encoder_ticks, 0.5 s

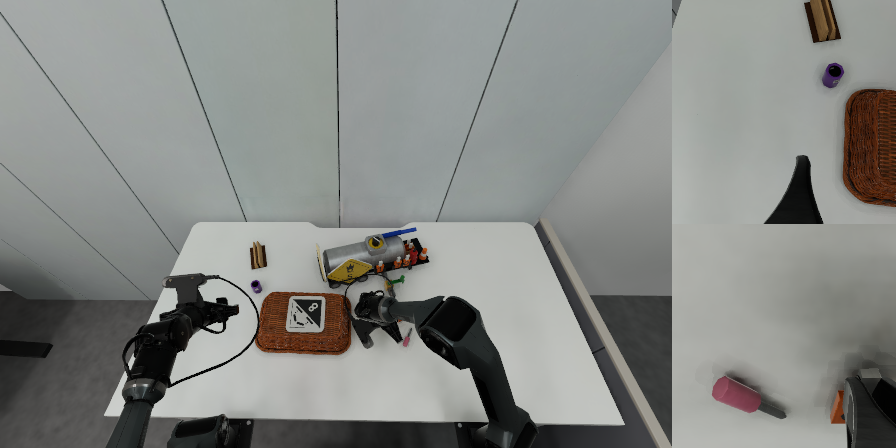R joints 45 128 -72 -36 48 -48, 314 -123 21, 19 -36 -91, 89 46 0, 9. L joints 9 54 -37 -4 37 3, 257 342 255, 60 7 -79, 12 -99 0, 60. Camera -60 24 955, 63 2 -77, 1 -100 -2
2557,3504,1233,1633,2593,1504,9,2149,2658,1632,2001,2467,2082,60

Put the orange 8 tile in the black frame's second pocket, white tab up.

2445,3290,1282,1808,2508,1495,0,2149,2658,1632,2001,2467,2082,60
